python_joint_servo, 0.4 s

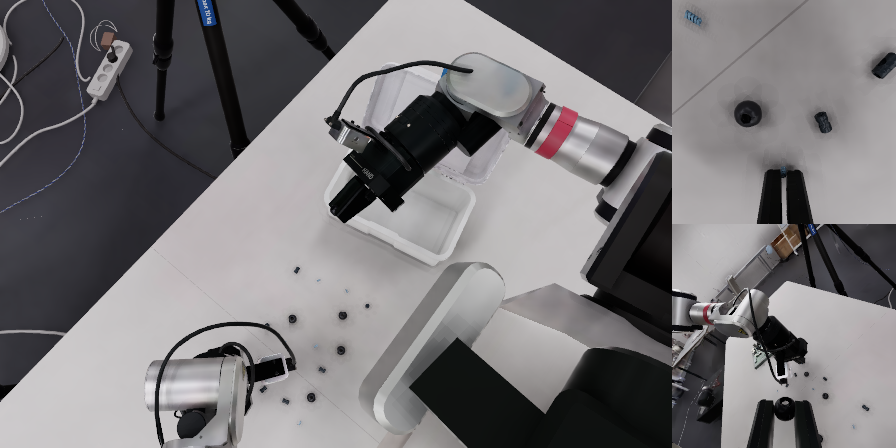R joints -8 -40 -4 -98 67 -73 39, 290 -171 274, 20 94 -29, 72 -34 -61, 14. L joints -42 28 -51 -75 -144 -70 -13, 295 134 18, 1 0 -100, -81 58 -1, 3. Camera 151 19 940, 19 -24 -95, -78 -62 0
right.servo_j([-0.133, -0.703, -0.062, -1.710, 1.172, -1.270, 0.689])
right.gripper.move(0.014)
left.servo_j([-0.732, 0.486, -0.888, -1.304, -2.507, -1.214, -0.235])
left.gripper.move(0.003)

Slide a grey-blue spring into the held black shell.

right.gripper.move(0.000)
left.servo_j([-0.752, 0.554, -0.926, -1.413, -2.466, -1.260, -0.302])
left.gripper.move(0.002)
